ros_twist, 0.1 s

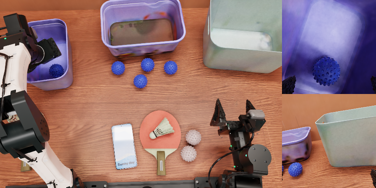R 242 -258 183, 100 0 -3, -1 -99 -16, 93. L 461 363 114, 38 1 -93, 43 -89 16, 81. Camera 20 34 893, 35 -1 -94, -3 -100 0

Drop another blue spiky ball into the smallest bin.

right_twist: {linear: {x: 0.000, y: 0.000, z: 0.000}, angular: {x: 0.00, y: 0.00, z: 0.00}}
right_gripper: {position: 0.093}
left_twist: {linear: {x: -0.062, y: -0.112, z: 0.149}, angular: {x: 0.06, y: -0.18, z: -0.45}}
left_gripper: {position: 0.082}
